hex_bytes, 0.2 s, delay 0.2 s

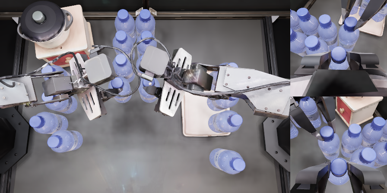R 2 525 134, -66 72 22, 32 0 95, 28. L -79 530 132, 64 72 26, 37 1 -93, 28. Camera 688, -1 98 18, 100 1 0

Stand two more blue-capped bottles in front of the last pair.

7E780383281480A7E5FFF7DE7FC829800800800FFF
